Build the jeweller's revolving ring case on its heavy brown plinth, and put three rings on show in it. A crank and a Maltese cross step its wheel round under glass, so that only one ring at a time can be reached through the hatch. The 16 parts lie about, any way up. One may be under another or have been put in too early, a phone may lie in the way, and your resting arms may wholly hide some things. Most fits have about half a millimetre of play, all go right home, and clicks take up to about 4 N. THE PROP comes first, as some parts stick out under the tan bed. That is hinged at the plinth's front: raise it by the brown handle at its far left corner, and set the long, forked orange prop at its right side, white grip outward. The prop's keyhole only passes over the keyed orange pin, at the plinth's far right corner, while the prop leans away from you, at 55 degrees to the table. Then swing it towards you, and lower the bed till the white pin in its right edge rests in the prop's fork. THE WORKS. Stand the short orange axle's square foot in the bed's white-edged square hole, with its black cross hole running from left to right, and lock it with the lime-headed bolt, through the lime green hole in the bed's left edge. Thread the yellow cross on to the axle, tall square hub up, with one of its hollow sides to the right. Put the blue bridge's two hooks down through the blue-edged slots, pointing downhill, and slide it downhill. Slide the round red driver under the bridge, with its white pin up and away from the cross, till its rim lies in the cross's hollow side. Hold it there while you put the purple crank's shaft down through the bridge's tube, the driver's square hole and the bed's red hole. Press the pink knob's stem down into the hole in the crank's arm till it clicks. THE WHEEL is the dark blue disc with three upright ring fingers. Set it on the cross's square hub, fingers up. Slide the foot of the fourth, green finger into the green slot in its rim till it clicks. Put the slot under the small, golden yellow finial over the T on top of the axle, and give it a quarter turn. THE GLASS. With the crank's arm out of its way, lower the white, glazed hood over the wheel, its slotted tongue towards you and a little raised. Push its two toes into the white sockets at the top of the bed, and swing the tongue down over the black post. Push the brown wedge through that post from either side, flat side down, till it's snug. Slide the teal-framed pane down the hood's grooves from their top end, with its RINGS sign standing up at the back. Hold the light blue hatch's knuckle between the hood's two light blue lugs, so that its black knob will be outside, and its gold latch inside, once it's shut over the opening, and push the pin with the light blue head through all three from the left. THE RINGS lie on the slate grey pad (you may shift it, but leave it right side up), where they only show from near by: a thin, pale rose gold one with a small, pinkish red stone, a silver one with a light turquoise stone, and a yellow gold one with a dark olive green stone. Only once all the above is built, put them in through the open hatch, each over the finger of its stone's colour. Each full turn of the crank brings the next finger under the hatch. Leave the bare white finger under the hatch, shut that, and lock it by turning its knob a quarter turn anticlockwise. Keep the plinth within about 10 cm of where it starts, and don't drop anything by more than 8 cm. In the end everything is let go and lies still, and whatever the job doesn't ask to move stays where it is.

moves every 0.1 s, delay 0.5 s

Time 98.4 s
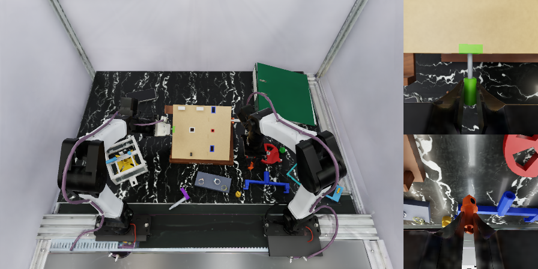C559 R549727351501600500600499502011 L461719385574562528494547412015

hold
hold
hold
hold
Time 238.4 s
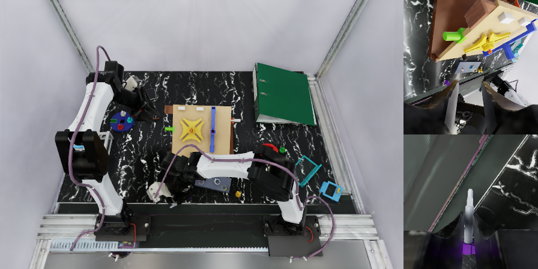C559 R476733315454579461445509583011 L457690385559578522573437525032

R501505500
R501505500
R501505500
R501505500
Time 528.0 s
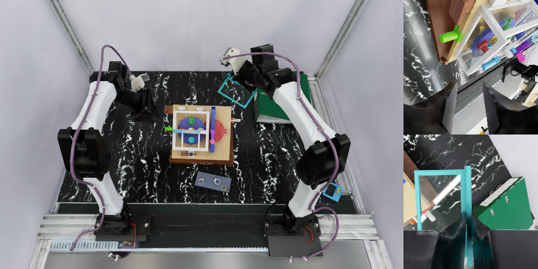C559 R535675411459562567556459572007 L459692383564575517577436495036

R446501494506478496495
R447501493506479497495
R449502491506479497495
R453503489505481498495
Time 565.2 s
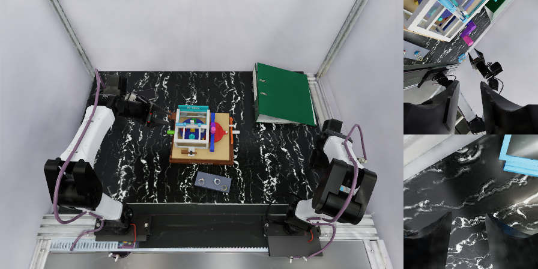C559 R614730352543590502458522412046 L469681378567566534536431563030

R461501536517487508500 L487504519508506518500
R460499537518487508500 L485506520508506519500
R462500533517488508500 L486506520507506518500
R458500532517487508500 L485507523507506519500
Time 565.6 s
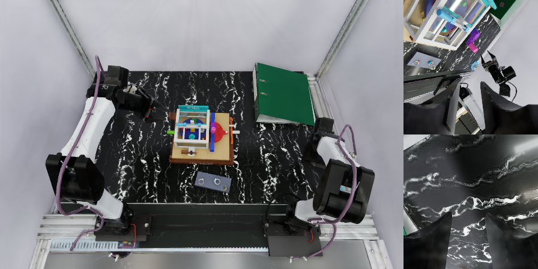C559 R606731361538591518466532411046 L467679381559572536550432554030

R456500532517486509500 L485510523507506520500
R458500530515486508500 L486509521507506518500
R454499528515485509500 L486511523507507519500
R452498527516485510500 L485513525507507519500
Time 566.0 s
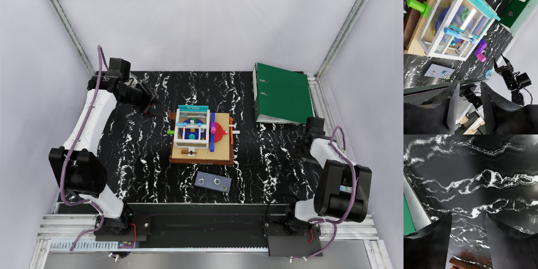C559 R597732370530589534474542413046 L465679386551577538563437545030

R453497524515486509500 L487512526506506518500
R451497522515485510500 L488516526505507519500
R449495522515485510500 L489517527505507520500
R451494520515485510500 L490516526505507519500
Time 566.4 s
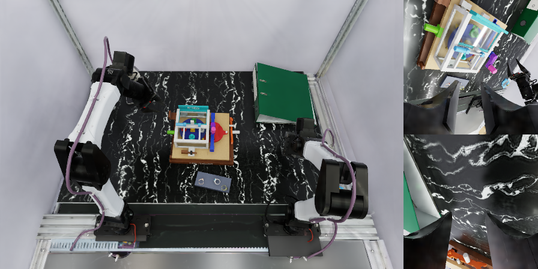C559 R586732376520586547482550416046 L462681391541582540575445537030

R447494518515485511500 L491520525504508519500
R446493517515485511500 L492523525504509519500
R446493515515485511500 L493523526504509518500
R448492513514486510500 L497529527503510519500
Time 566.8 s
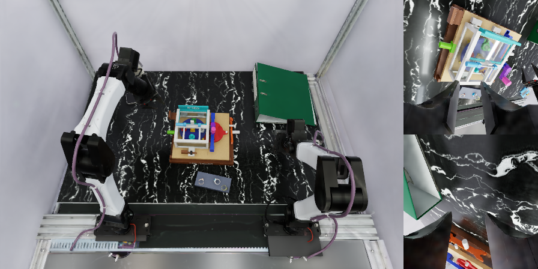C559 R575733381508582557488558419046 L460685397531585542585455528030

R451492512513487510500 L501533529503511519500
R460491510511489509500 L502528527504510517500
R467492508510491508500 L504528524503509515500
R474492507509493507500 L503523522503508513500
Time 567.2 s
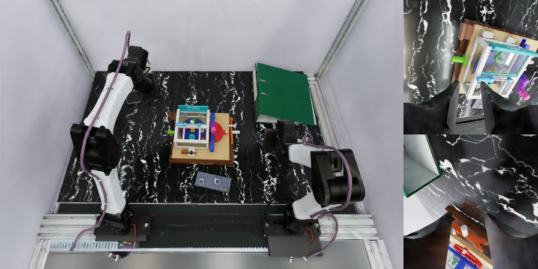C559 R562734384494576564494564423046 L460692402522589541593468519030

R476492506508494506500 L503519522504507511500
R478494503507494505500 L502516520504506509500
R482494502505495504500 L502514516503505508500
R486494501505495504500 L502511515504503506500
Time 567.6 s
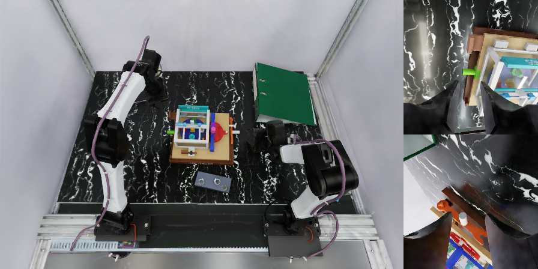C559 R550734386483571568498569428046 L462703407513592536598483507030

R489494501504496504500 L502509514504502505500
R489494501504496503500 L501505513504501504500
R490495500504496503500 L501507512503501504500
R490495500504496503500 L501510511502501504500
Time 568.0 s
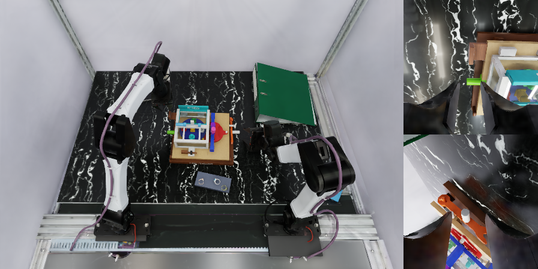C559 R547734388479568570498571430046 L464710409508594534600492499030

R491496500503497503500 L502511511502501504500
R493498499502497502500 L503510511502501504500
R496499500 L501507511503500504500
L500504511503500503500
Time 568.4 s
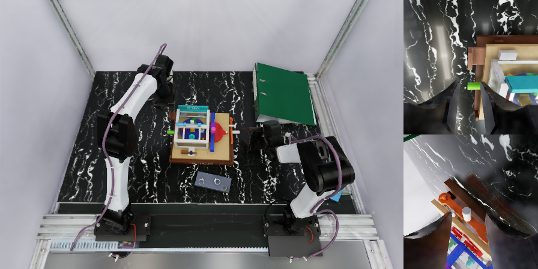C559 R546734388478567571498572431046 L465712410507593535600495495030

L499501512503499503500
L498501511503499502500
L498501511503499502500
L498501509503499502500
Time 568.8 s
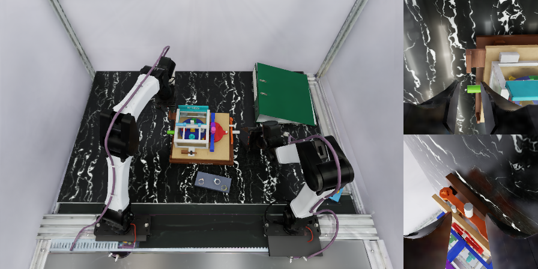C559 R544733388474565572498574433046 L466715410506594533600497493030

L499501509503499502500
L499500507502499501500
L500499505
L500498502
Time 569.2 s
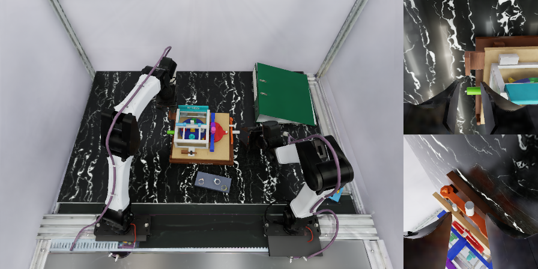C559 R543732388473564572498574433046 L467716410505594534600497492030

hold
hold
hold
R498503502500501499491 L500505499
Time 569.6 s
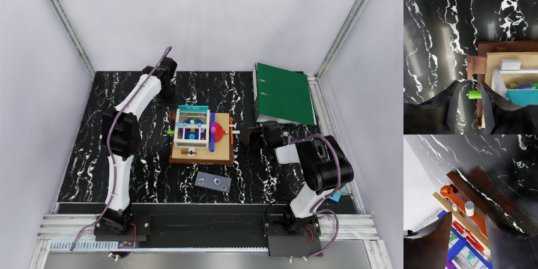C559 R543732388473564572498574433046 L466716412503593535600499492030

R496505504500501499491 L500509499
R494506506500501499493 L500514499
R493504510 L499519497
R493498514503501501500 L499521495498499500500
R494494518505502501500 L499519496
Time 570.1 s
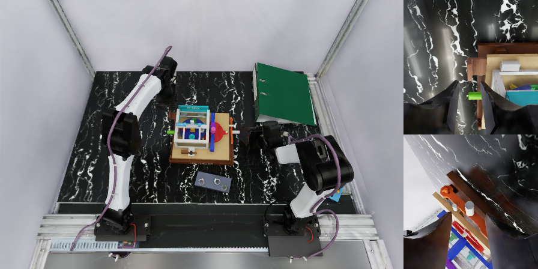C559 R543732388473564572498574433045 L466716413503593536600499493030

R493493519505502501500 L499515497
R492494520505501501500 L499514497
R490496522505501501500 L499515496
R490496522505501500500 L499514495
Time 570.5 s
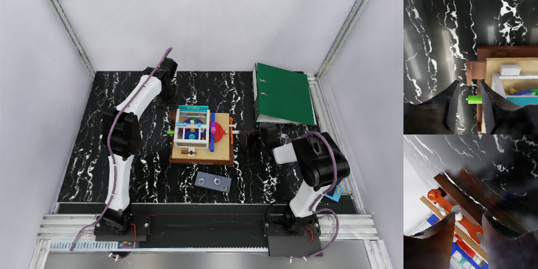C559 R542737387474567569500571430037 L466718413504593537600499493030

R489497523505501500500 L499513495
R488498524505501500500 L499512495
R488498524505501500500 L499511495
R488498524505501500500 L499509495
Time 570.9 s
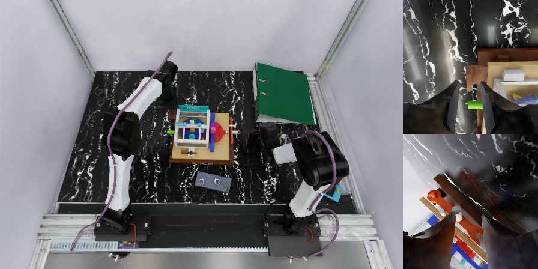C559 R542737387474567569499571430036 L466721414504593537600499493030

R488498524505501500500 L499508495
R488498524505501500500 L499508494
R488498524505501500500 L498508493
R488498524505501500500 L498508493
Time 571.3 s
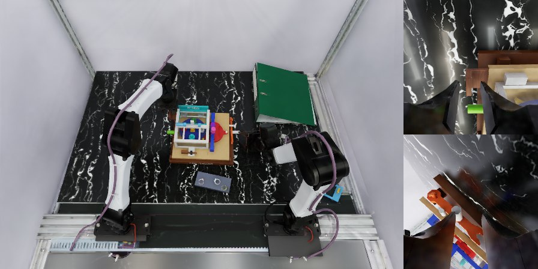C559 R542737387474567569499571430036 L466723414504593537600499493030

R488498524505501500500 L498507494
R488498524505501500500 L500504496
R488498524505501500500 L501501498
R488498524505501500500
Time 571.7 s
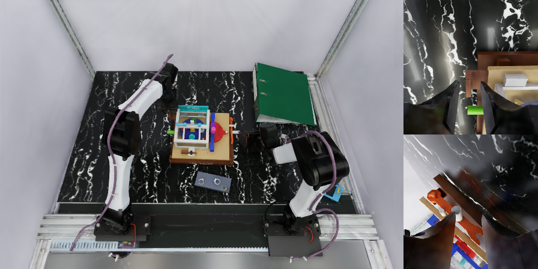C559 R542737387474567569499571430036 L467724414504592538600499493030

R488498524505501500500
R488498524505501500500
R488498524505501500500 L501498500
R488498524505501500500 L501498500
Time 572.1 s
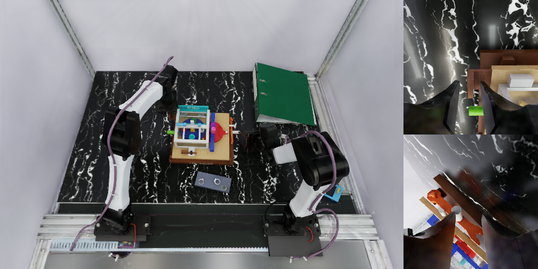C559 R542737387474567569499571430036 L466726413503593536600500493029

R488498524505501500500 L501498500
R488498524505501500500 L501498500
R488498524505501500500
R488498524505501500500
R500500500500500500500 L500500500
hold
R500500500
R503497497
R503497497
R502497497
R500497497
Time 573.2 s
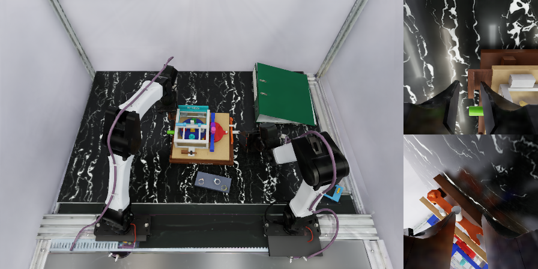C559 R542737387474567569499572430036 L466726412502593536600500493029

R500496498
R500496498
R500496498
R500496499
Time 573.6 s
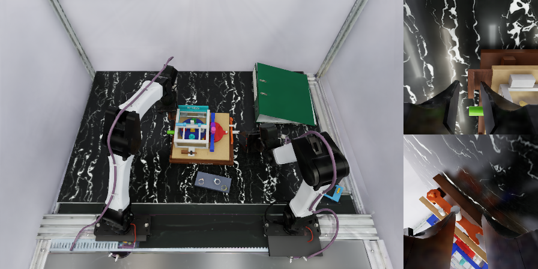C559 R542737386474567569499571430036 L466726412502593536600500493029

R500496500
R499496501
R499498501
hold
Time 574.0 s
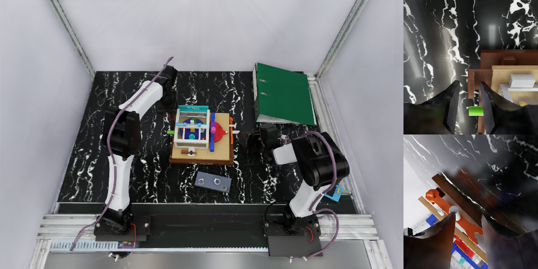C559 R542738386474568569499571430036 L466726412503593536600500493029

hold
R500498502 L500499500
R500497504502500500500 L501499501
R500496505 L501498501
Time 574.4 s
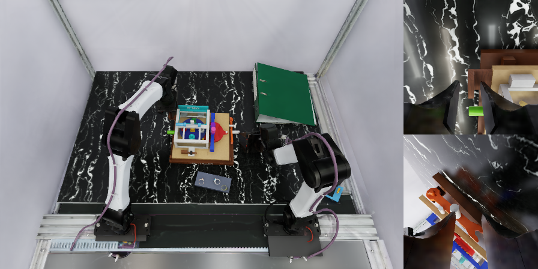C559 R542737386474568569499571430036 L466726412503593536600500493029

R501495507 L501497501
R501494508503501500500 L501497501
R501493509504501500500 L501497501
R502492511504501500500 L501497501
R502491512505501500500 L501497501
R502490513506501500500 L501497501
R502489515506502500500 L501497501
R502488516506502500500 L501497501
R502489517506502500500 L501497501
R501490518506502500500 L500498501
R500492518505502500500 L499499502
R500494518505502500500 L498500501
R499496517504502499500
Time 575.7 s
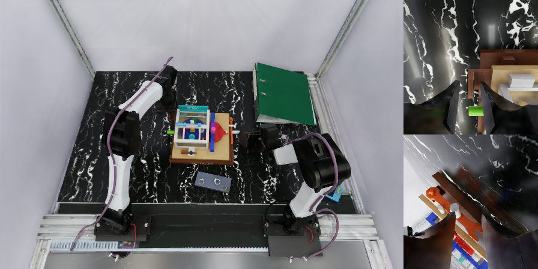C559 R542737386473567569500571430036 L466726412503593536600499493029

R499499516503502499500 L498502500
R498501515503501499500 L498502500
R498501514503502499500 L499502500
R497502513503502499500 L499502500
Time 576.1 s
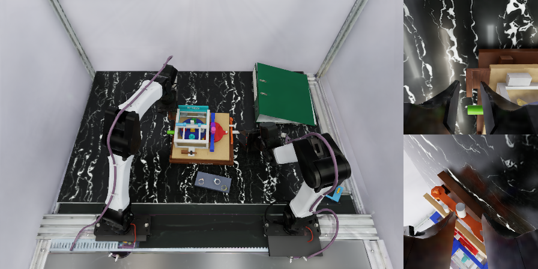C559 R542735387473566570499573432036 L466725413504593536600498493029

R496500512503502499500 L499502500
R495499513503502500500 L499502500
R495498512503502500500 L499502500
R495499512503502500500
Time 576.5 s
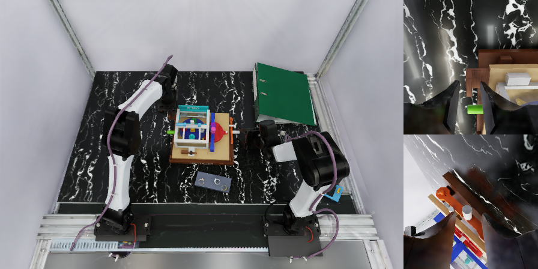C559 R541735390473565571499574432036 L466725413504593536600498493029

R495500511503503500500 L499502500
R495500512503503500500
R497499512503503501500
R499498512503503501500
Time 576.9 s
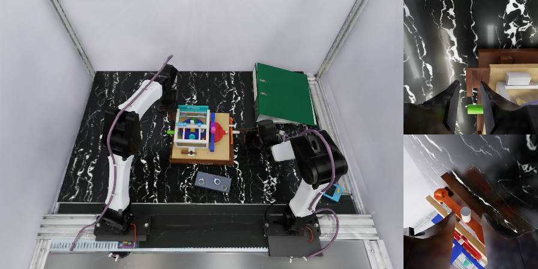C559 R540735390473565571500573432036 L466725413504593536600498493029

R500498512503503501500
R500498512503503501500
R500498511503503501500
R500498510502503501500
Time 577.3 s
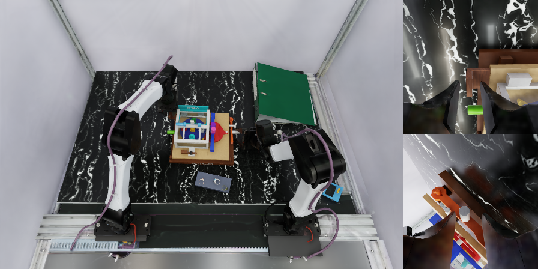C559 R538736390473566571501574432036 L466725413504593536600499493029

R500498506
R500498504
hold
hold
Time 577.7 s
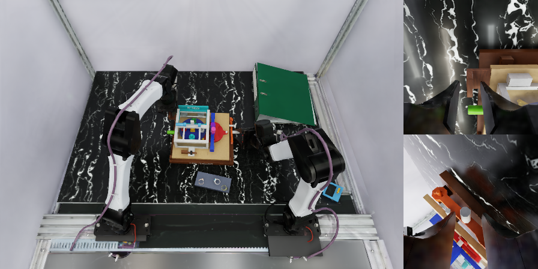C559 R538736391473565571501574433036 L466725413503593536600499493029

hold
hold
hold
hold
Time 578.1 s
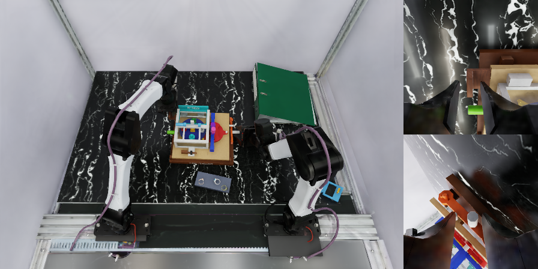C559 R538735393474563573498575434036 L466725413503593536600499493029

R500501499500500499464 L500500500500501501470
R500501499500500500464 L500500500500501501470
R500501499500500500476 L500500500500501501480
R501496502502500500489 L500500500500500500493
R501496502502500500489 L500500500500500500493
R500497502501500500489 L500500500500500500493
R500497502
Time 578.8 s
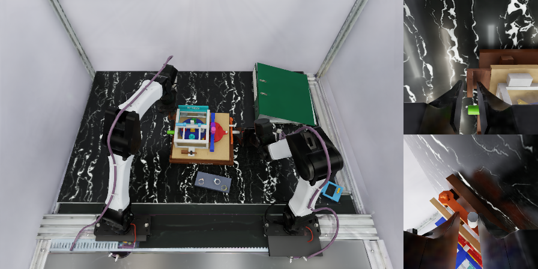C559 R538736393475564573499575434018 L466725413503593536600499493014

R500497501
R500497501
R499497501
R499497501
R500497501
R500497502
R500497501
R499497501
R499497501
R500497501
R500497501
R500497501
R500498501
R500498501
R500497501
R499498501
R499498501
R500498501
R500498501 L500498500501500500493
R500498501 L500495499502500500493
R499498501 L500493499504500500493
R499498501 L500491498505500500493
R500498501 L500488498507500500493
R500498501 L500484497508500500493
R500498501 L500478496510500500493
R499498501 L500473494512500500493
R499498501 L500465492515500500493
L500458489517500499493
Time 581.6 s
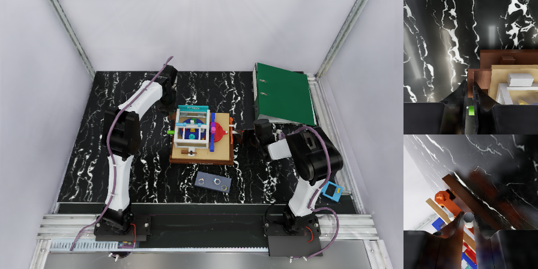C559 R538736393475565572499574433013 L466725413503593537600500493008

L500451487519500499493
L500449485520500499492
L500450483519500499493
L500452481519500499493
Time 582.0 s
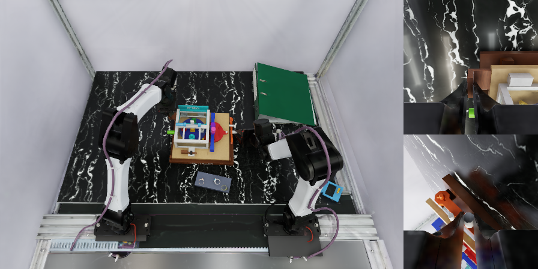C559 R538736393475565572500574433013 L466725413503590544600500493008

L500454480518500499493
L500456478518500499493
L500458477518500499492
L499461475518500499492
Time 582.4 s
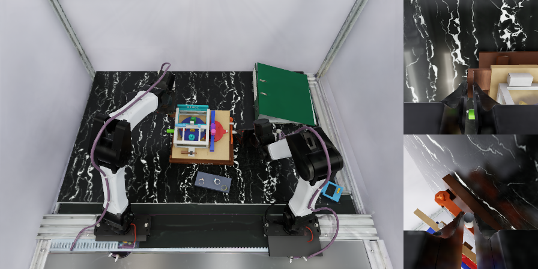C559 R538736393475565572500574433013 L466718411504581558600500493008

L499464475517500499493
L499467475517500499492
L499472478514500499493
L500476480513500499492
